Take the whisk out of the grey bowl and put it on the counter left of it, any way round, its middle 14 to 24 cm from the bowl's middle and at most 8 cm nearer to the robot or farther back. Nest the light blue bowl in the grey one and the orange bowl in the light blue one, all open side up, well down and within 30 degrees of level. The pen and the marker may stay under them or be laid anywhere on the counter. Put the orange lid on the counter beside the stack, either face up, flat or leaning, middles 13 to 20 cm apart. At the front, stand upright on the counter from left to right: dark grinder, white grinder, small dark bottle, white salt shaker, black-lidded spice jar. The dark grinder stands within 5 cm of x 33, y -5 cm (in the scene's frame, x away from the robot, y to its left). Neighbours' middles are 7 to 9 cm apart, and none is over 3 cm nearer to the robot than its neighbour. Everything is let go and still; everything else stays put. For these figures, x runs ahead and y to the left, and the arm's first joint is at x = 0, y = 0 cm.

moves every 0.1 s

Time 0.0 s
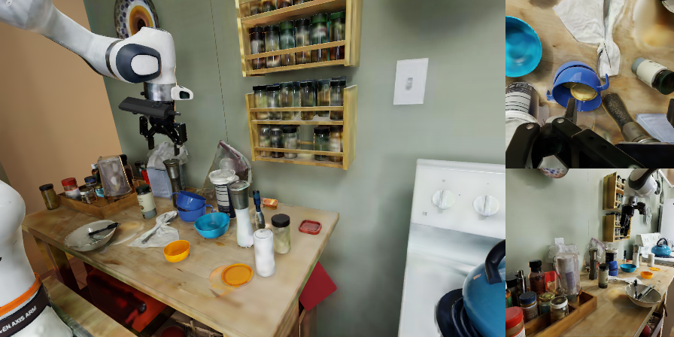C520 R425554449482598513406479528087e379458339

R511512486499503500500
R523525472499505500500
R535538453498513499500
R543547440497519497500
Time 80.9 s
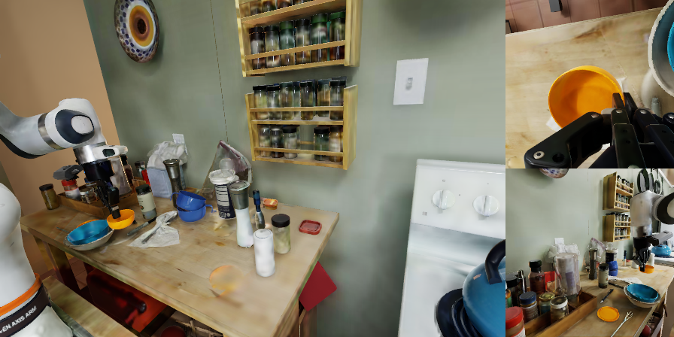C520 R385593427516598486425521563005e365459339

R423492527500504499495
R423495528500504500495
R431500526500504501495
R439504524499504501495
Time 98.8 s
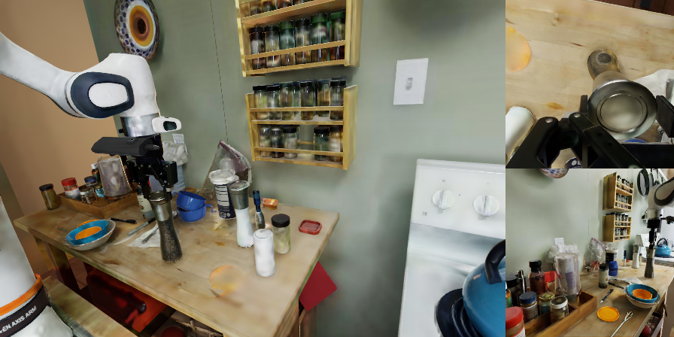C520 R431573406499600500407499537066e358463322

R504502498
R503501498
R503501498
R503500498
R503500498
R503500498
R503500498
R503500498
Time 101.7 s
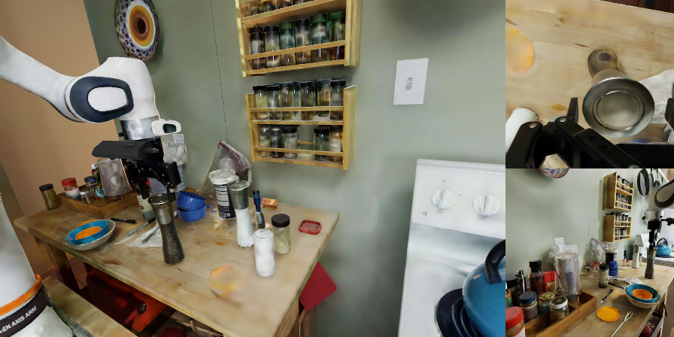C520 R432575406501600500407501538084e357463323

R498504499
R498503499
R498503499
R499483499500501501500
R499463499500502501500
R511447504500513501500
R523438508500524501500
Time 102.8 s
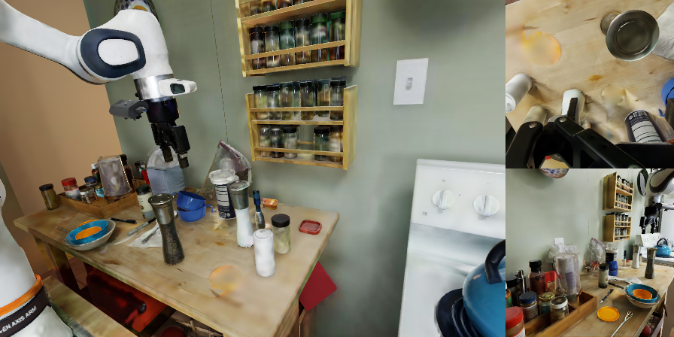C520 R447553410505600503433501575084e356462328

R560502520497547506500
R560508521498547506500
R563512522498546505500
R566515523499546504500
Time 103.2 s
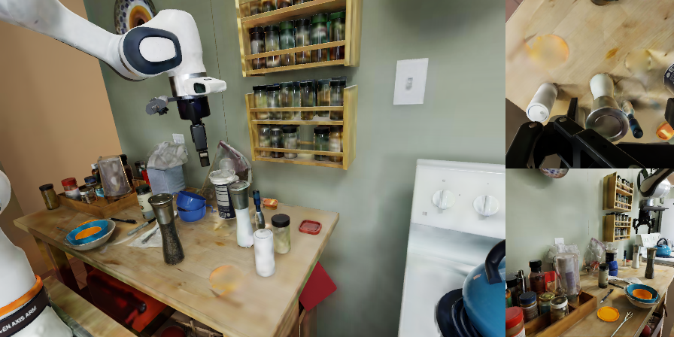C520 R466554415503600501483500598084e372459342

R564519522499540504500
R560523522500535503500
R546526518499525503500
R532527514499517503500
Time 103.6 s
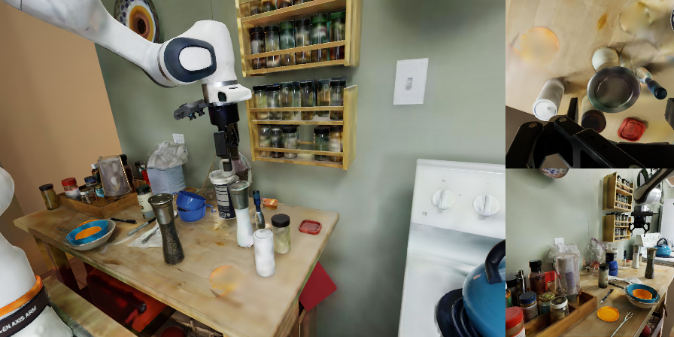C520 R481560419502600500517500599084e387459350

R516522510499508502500
R505516506500503502500
R500507503
R499502502
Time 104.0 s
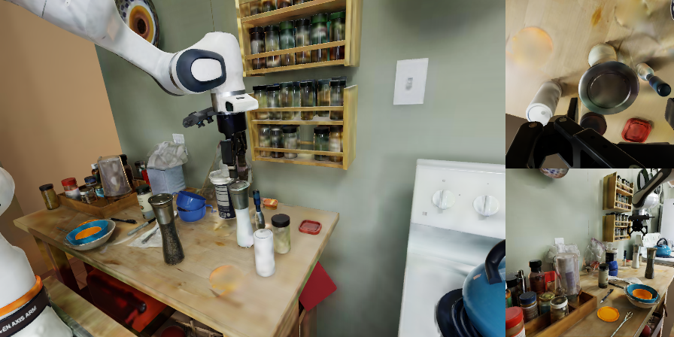C520 R484565421501600500521500598084e392460353

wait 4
R497517496
R495533491
R495537492
R496534494
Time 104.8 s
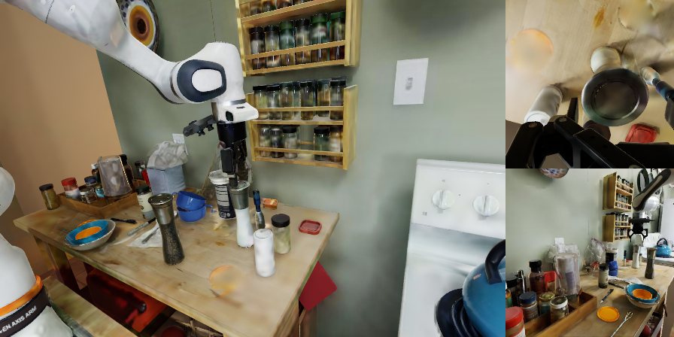C520 R483572420500600500522500598084e393460354

R498523496
R499514498
R499507498
R499504497
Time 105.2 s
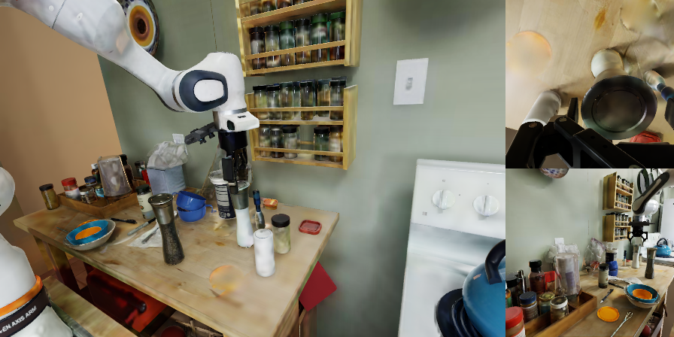C520 R483576420499600500522500598084e395461355

R499503497500499500460
R499503497500499500460
R499503497500499500460
R499503497500499500460
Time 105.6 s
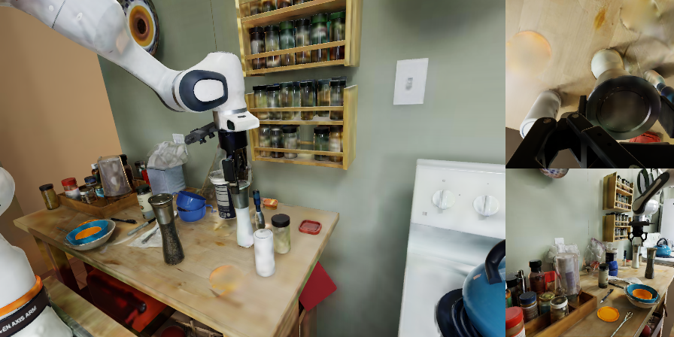C520 R483576420499600500522500598068e395461355

R498503497500499500460
R498503497500499500460
R498503497500499500460
R498503497
R498503497
R498503497
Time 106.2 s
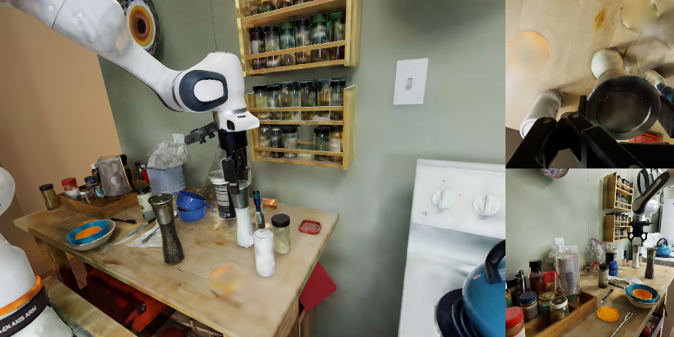C520 R483576420500600500522500598068e395461355

R498503497
R499490497
R499476498
R499469498
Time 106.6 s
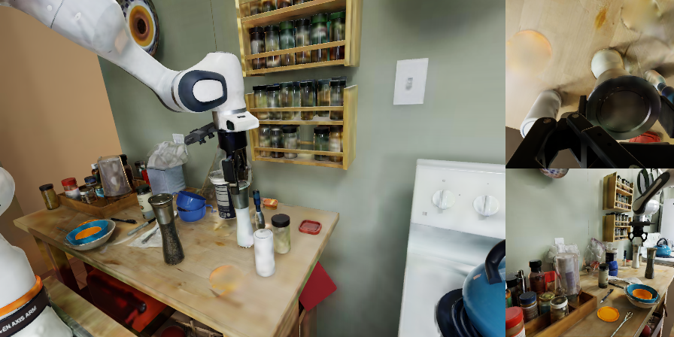C520 R483575419500600500521500598068e395461354

R499463498
R499465500
R499469503
R500474504
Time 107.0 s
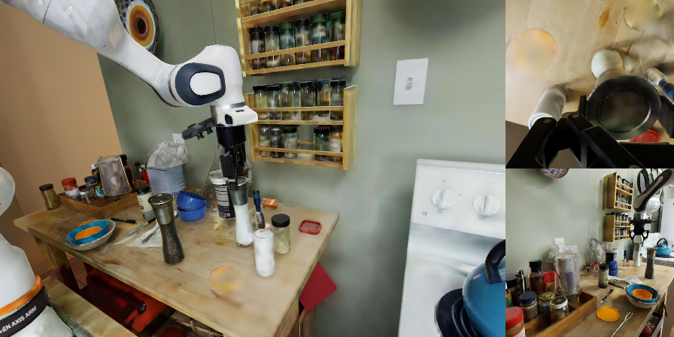C520 R483572418500600500521500598068e393460353

R500478505
R500479505
R500479505
R500479505
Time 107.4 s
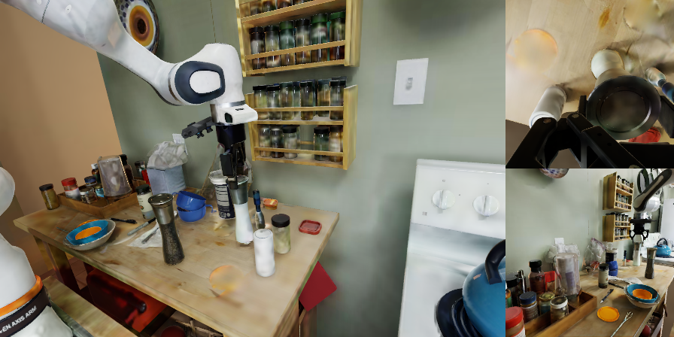C520 R483570418500600500521500598068e392460353

R500481505
R500487504
R499494502
hold
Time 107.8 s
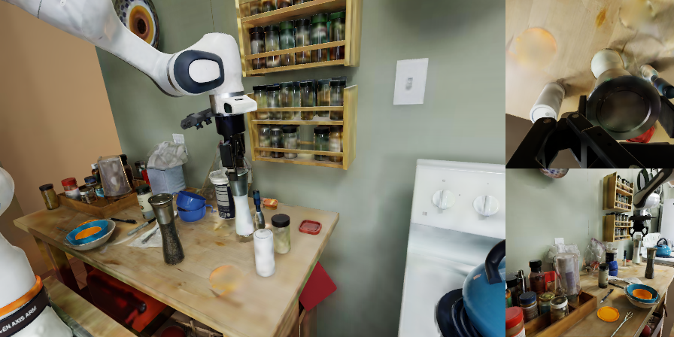C520 R483566419500600500521500598068e391460352

R499503500
R499504501
R499503501
R499503501
R500503501
R500503501
R500503501
R500503501
R500503501
R494492497
R489481493
R472479480
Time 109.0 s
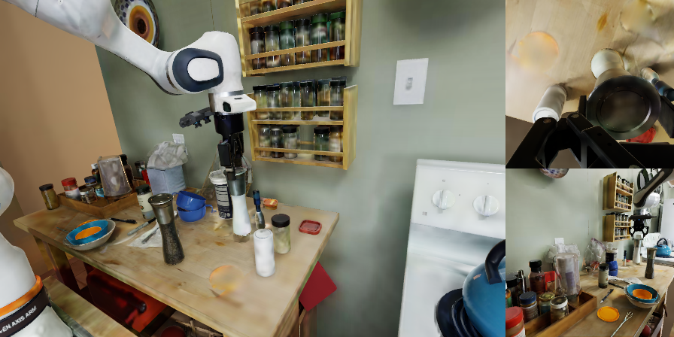C520 R481564418499600500521501598068e389459351

R456479468
R439488454
R428497443
R425508442
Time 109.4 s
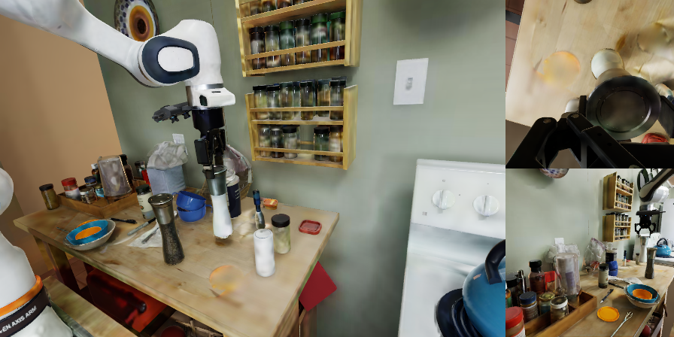C520 R467560408497600499521501598068e375458343

R426516445500501497490
R438524457500501497490
R449529467501500496490
R471532481501500496490
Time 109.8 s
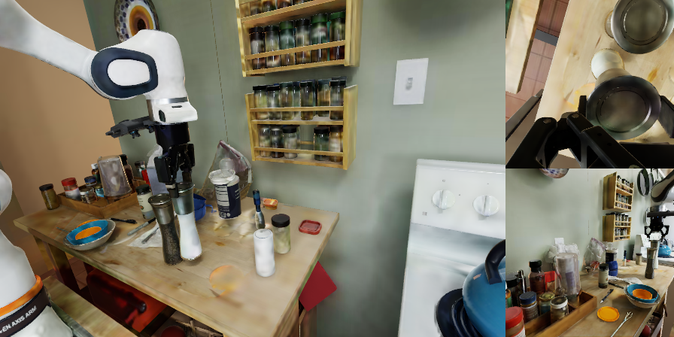C520 R449566396496600498520503598068e358461333

R489532491502501495490
R501525497502501496490
R505518500501501497490
R506511501501501497490
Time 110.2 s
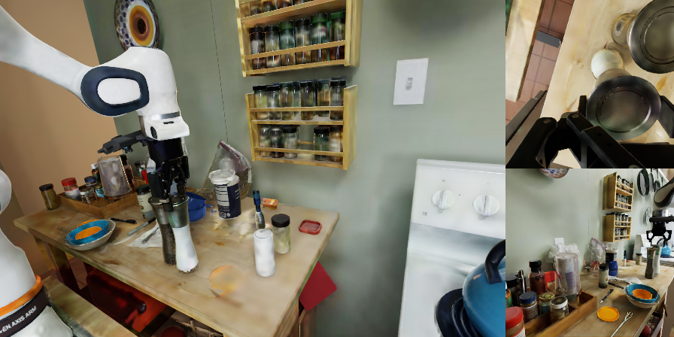C520 R447572394497600499520502598068e356462332

R506506501501501497490
R506505501501501497490
R505504501
R505504501
R505504500
R505504500
R505504500
R505504500
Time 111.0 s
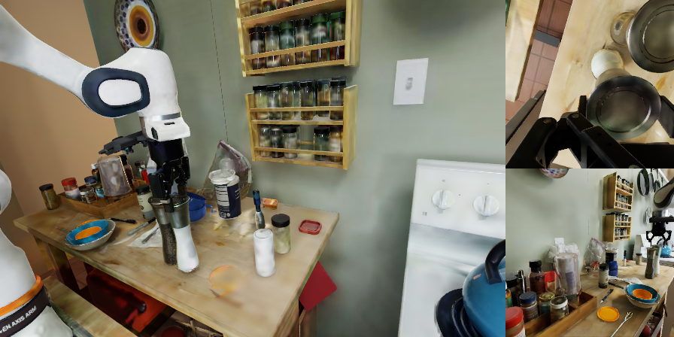C520 R447573394497600499520501598068e356462332

R505504500
R504504500
R502503499
R501502499
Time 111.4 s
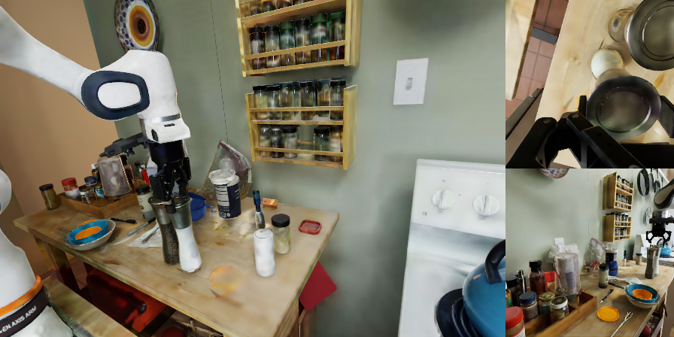C520 R448573394499600500521500598068e356462332

R501501499
hold
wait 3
R503505498
R505509497
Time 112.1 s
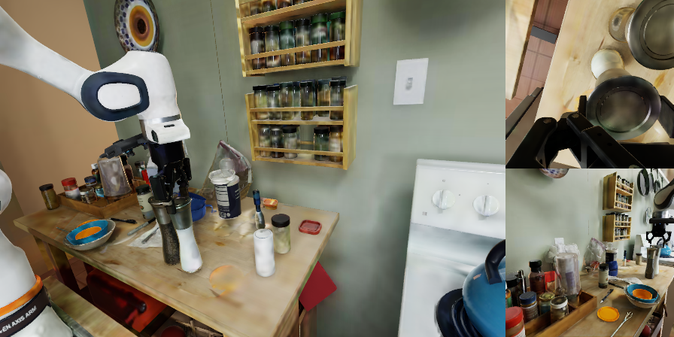C520 R448574394500600500521500598068e356462332

R504509498
R503506499
R502503499499500500516
R501501500499499500516
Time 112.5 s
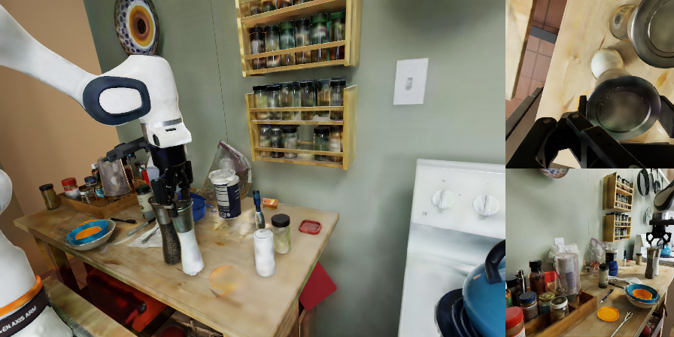C520 R449576394500600500521500598068e357461333

R501501500499499500516
R501501499499500500510
hold
R499502498
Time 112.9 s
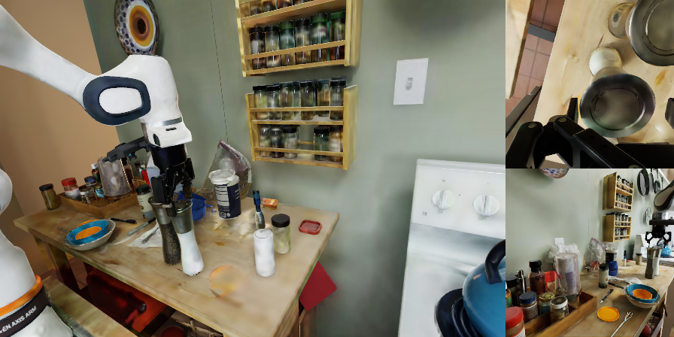C520 R449575394501600501521499598084e357461333

R499502498
R499502498
R499502498
R499502498
R499502498
R499484499
R499466499
R506460506499497501500
R513461513499495501500
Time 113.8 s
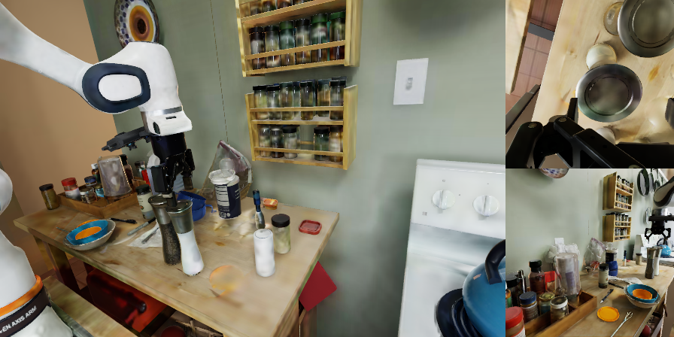C520 R450570395501600501521499598084e356462332

R529475529499488501460
R543488543498482502460
R555505555497475503464
R563519563496470504474
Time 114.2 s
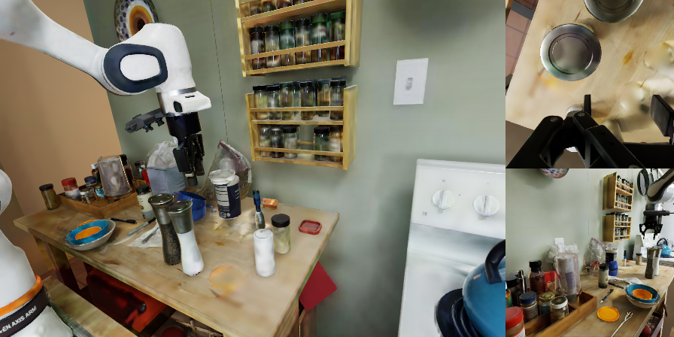C520 R461561407504600503505497600055e366460338

R568529566496467504484
R570534567496466504494
R569533565497467503500
R567530564497469502500
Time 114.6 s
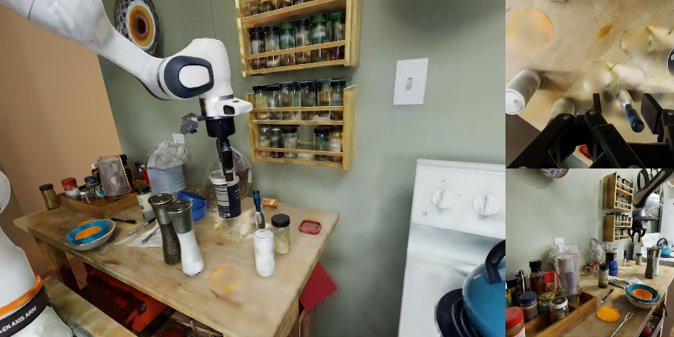C520 R479568425501600502474499597044e390460353

R559527556498475501500
R552526548498480501500
R538527534498485501500
R527529523497489501500
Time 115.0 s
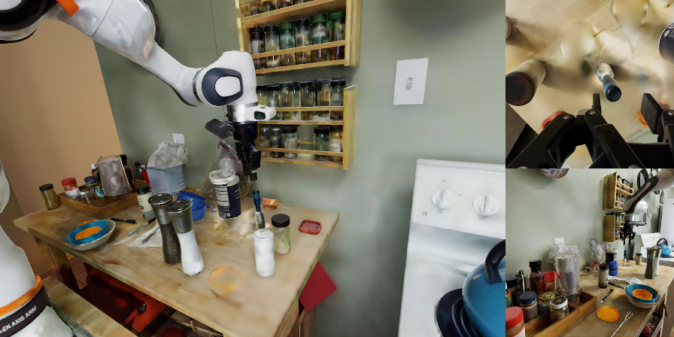C520 R492575438500600502458498591044e406466363

R514525511497493500500
R506520504497496500500
R503512501498497499500
R503507499498497499500
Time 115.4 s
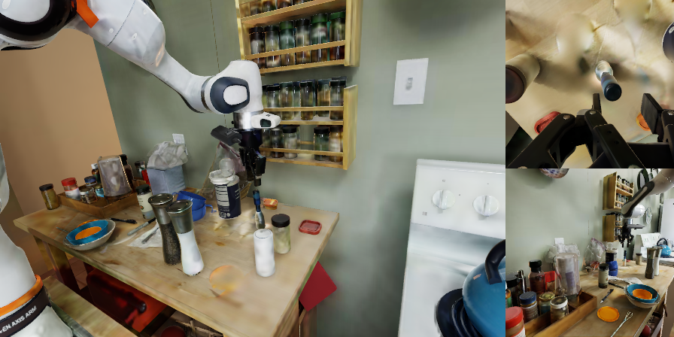C520 R493580440499600501456498590044e410469366

R503504499498497499500
R503504499498497499500
R503504499498497499500
R503505499498497499500
R502505499498497499500
R502505499498497499500
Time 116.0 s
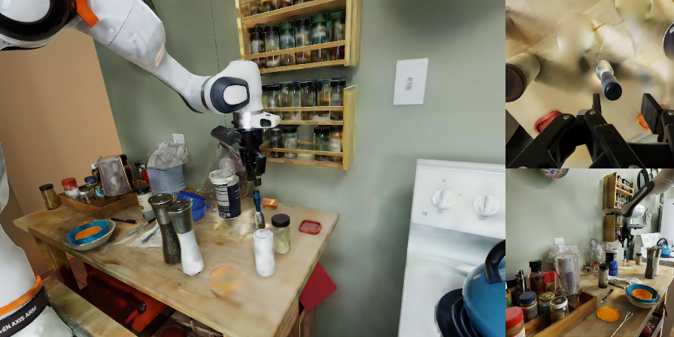C520 R494580440499600501455499589044e410469366

R502505499498498499500
R502505499
R503505499
R503505499
R502505499
R502505499
R502505499
R504521498
R505537498
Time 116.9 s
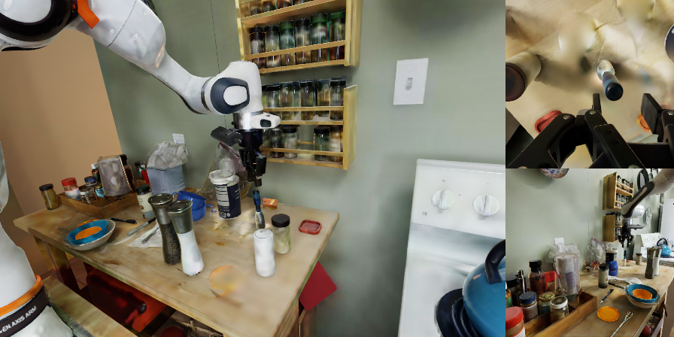C520 R494581440500600500455499589044e411469367

R504542499
R502542498
R500530498
R499519498
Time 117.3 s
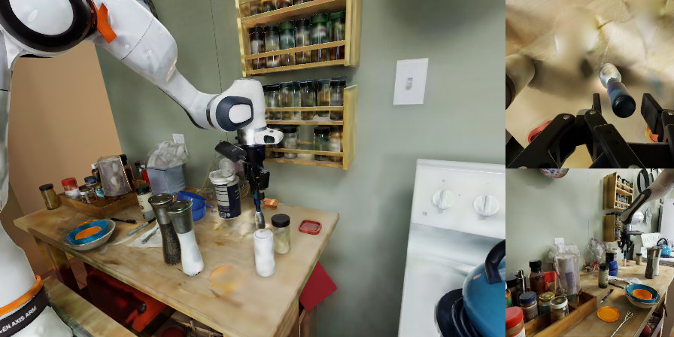C520 R495592440499600500454500589044e415472370

R498510497
R498506497
R498504497
R498504496
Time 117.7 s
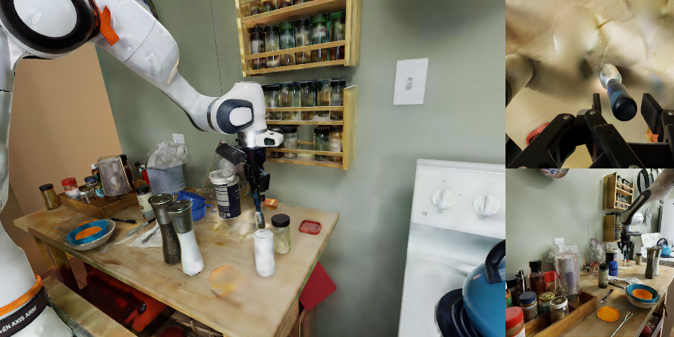C520 R495593441499600500454500589044e416473371

R498504496499499499460
R498504496499499499460
R498504496500499499460
R497504497500499500470
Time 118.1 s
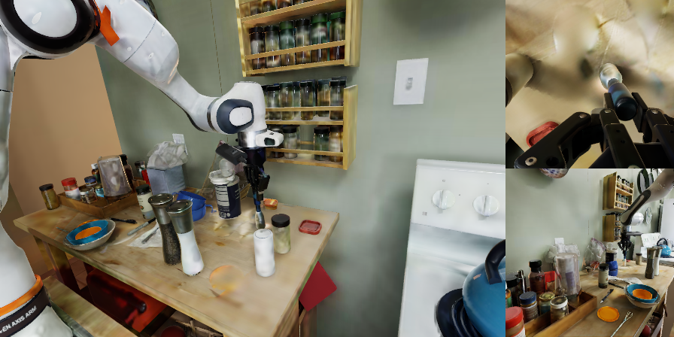C520 R495593441500600500454500589022e416473371

R497504496499499500478
R497504496499499500478
R497504496499499500478
R497504496
R497504496
R497504496
R497504496
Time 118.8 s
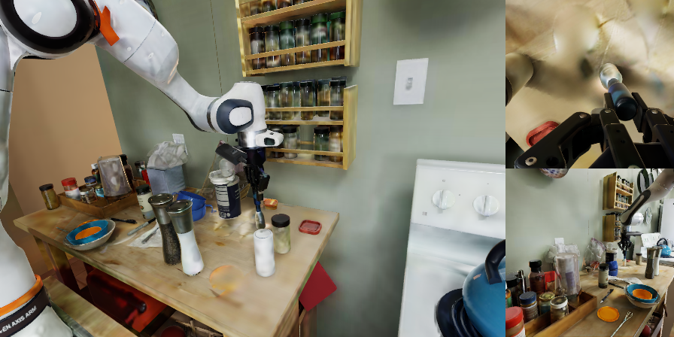C520 R495593441500600500454500589022e416473371

R497490496
R497477496
R497470496
R497464497
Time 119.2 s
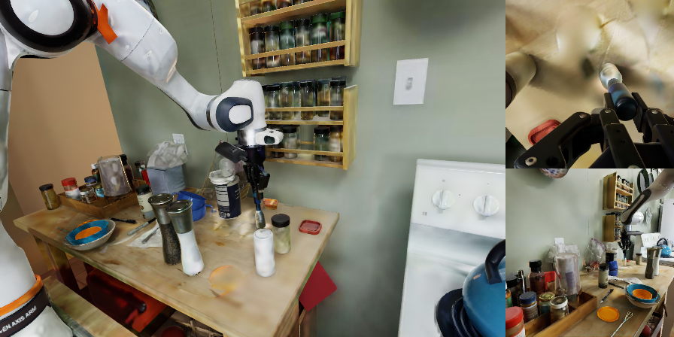C520 R495591440500600499453500588022e415472370

R497468498
R497476499
R497484500
R497488500
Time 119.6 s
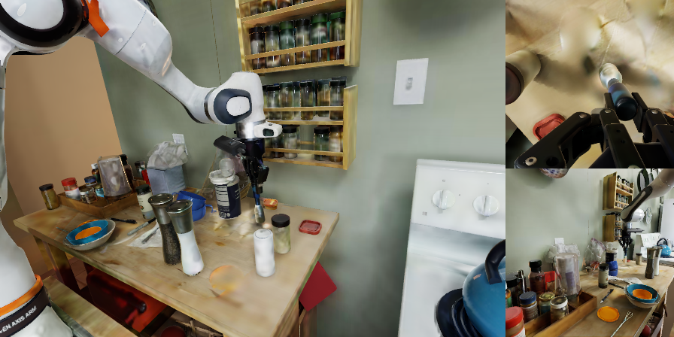C520 R495587440501600499453501588022e413471369

R497490500
R498489500
R498489500
R498489500
R498489500
R498489501
R498490501
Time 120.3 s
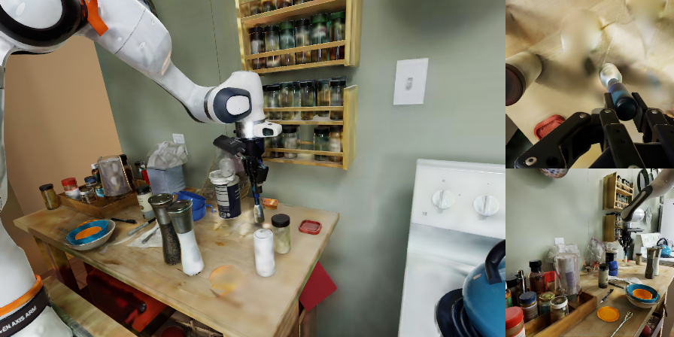C520 R495586439500600499453501588022e412471369

R499491502
R500493502
R500495502
R500495502
R500495502
R500495502
R500495502
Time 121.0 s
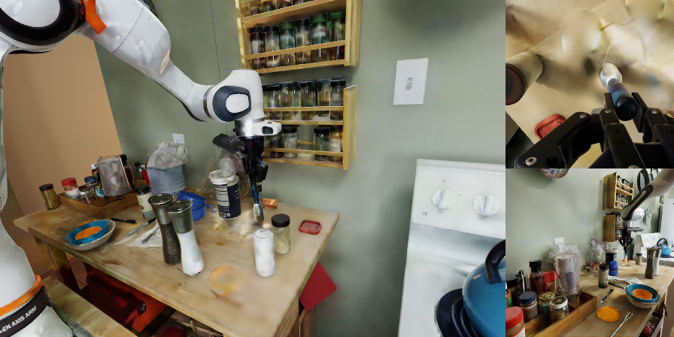C520 R495585439500600499453501588022e412470368

R500496502
R500497503
R500498503
R500499503
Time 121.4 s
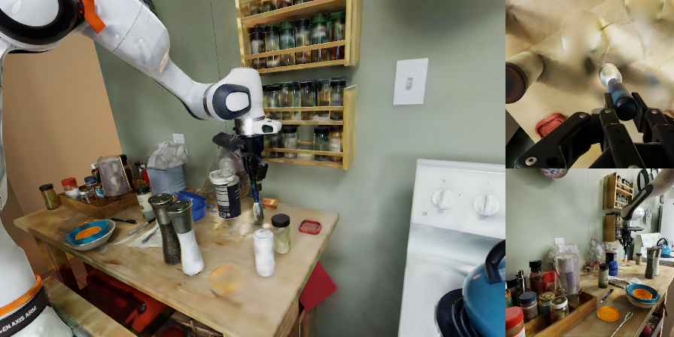C520 R495584439500600499453501588022e412470368

R500500502
R500500502
R500500502
R500500502
R500500502
R500500502
R500500502
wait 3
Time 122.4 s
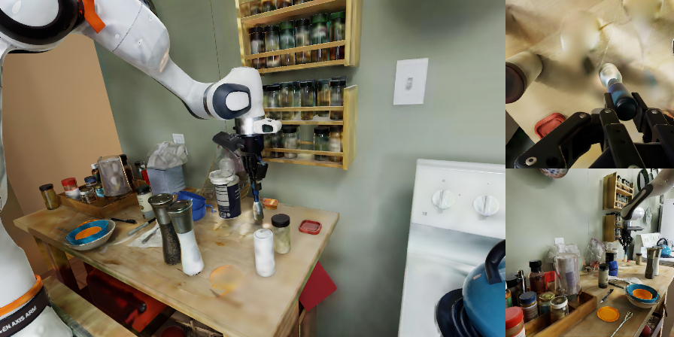C520 R495584440500600499453501589021e411470368

hold
R497490494500501500490
R493478486500503500490
R482476464500509500490
R472477444501515499490
R459486423500524499490
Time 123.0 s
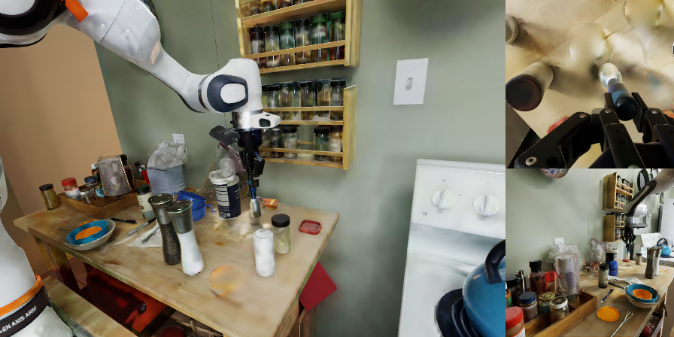C520 R492578432498600499460500592021e406466363

R450493411500531499490
R446499409500534498490
R447503411501536496490
R449508416501534496490
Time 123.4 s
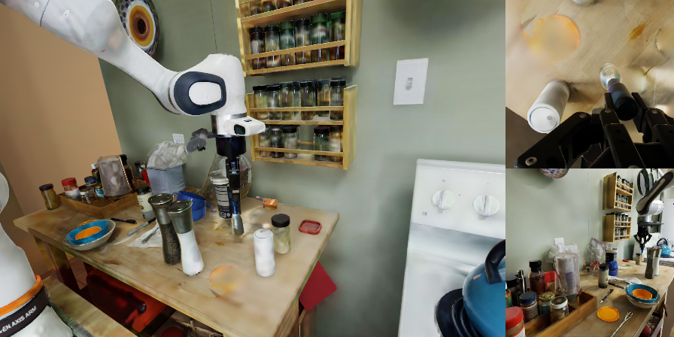C520 R481577410496600498487502599021e393460352

R451512419501532495490
R459517430501526495490
R466522440501521495490
R478527461501514494490
